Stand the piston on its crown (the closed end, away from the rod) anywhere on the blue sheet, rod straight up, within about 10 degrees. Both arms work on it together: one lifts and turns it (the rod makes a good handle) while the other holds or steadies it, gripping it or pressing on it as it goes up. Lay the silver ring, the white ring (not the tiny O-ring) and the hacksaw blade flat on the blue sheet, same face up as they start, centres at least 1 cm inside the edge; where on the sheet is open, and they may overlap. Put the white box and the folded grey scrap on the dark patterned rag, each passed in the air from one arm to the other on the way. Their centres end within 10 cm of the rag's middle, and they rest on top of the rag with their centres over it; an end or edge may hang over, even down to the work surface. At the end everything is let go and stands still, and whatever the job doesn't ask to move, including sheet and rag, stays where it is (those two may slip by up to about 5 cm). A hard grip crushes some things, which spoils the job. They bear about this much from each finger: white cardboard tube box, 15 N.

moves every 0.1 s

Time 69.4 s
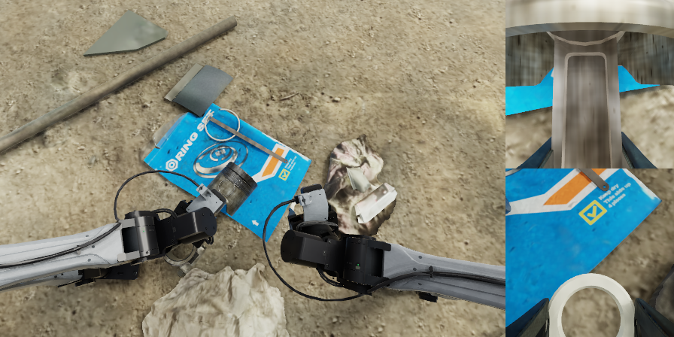C573 R531657271479576561595501532054 L474664268529589534576501434034

R430524472502464499490 L493481499505499495490
R444525477501470498490 L495481502505499496490
R456524482501476498490 L496481502505499496490
R470518490501484499490 L496481502505499496490
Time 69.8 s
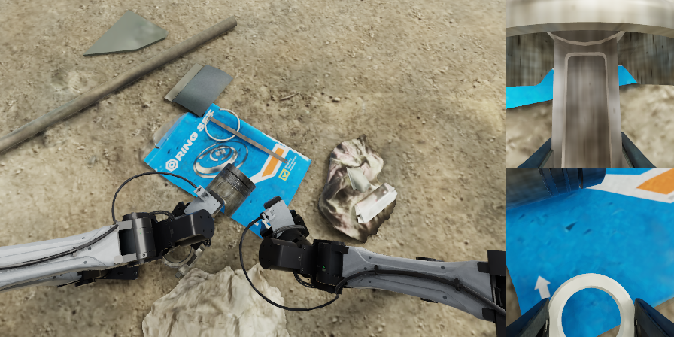C573 R515668266464576554583499556054 L473664268529589534576501435034

R478515495501490500490 L496481502505499496490
R485508497500494501490 L496481503505499496490
R489505498500497502490 L496481503505499496490
R490498498500498503490 L496481503505499496490
